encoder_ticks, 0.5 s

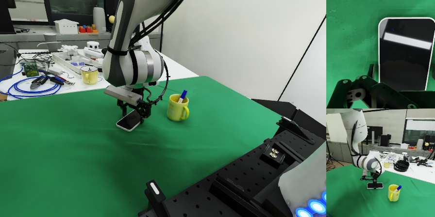R joints 17 59 -7 -105 20 163 54, 585 78 8, 1 -1 -100, 87 49 1, 88. Camera 43 355 459, 66 -53 -53, -55 -83 13
2246,2721,1967,854,2275,3901,2660,88

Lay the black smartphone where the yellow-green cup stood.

2245,2721,1969,854,2275,3902,2660,48
